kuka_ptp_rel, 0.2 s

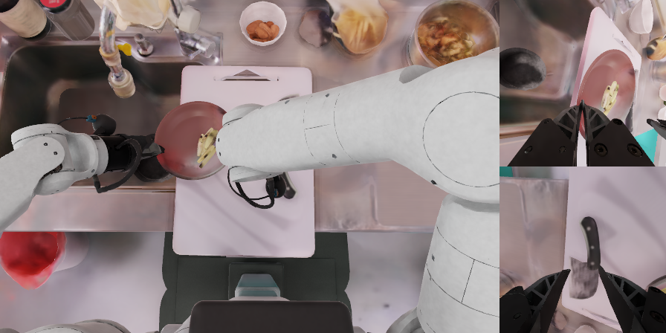R joints -141 93 130 -113 13 -6 50, 320 -51 110, 16 -26 -95, -12 95 -28, 50. L joints 8 -3 22 -116 -140 31 19, 348 221 78, 27 -51 -82, 21 -80 57, 3. Camera 140 11 861, 21 1 -98, 1 -100 -1

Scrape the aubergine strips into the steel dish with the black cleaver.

R: GRIP(50.6)
L: PTP_REL {A1 0.82, A2 -1.11, A3 0.67, A4 -2.07, A5 -0.05, A6 -3.39, A7 0.89}
L: GRIP(0.0)
